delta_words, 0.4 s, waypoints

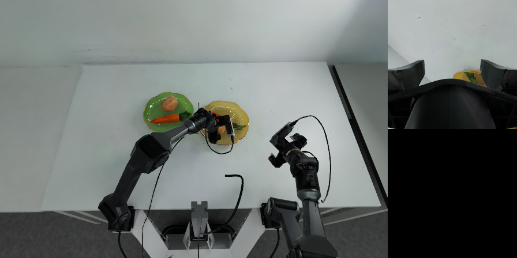R 330 820 364, 10 79 61, -70 49 -52, 89. L 83 960 515, 24 94 25, -18 -22 96, 72. Camera 988, -1 88 48, 100 2 0

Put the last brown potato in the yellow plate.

R left 2 down 2 away 1 tipnear 1 tipleft 1 open 1 L left 19 up 47 near 13 tipaway 1 tipright 1 close 1
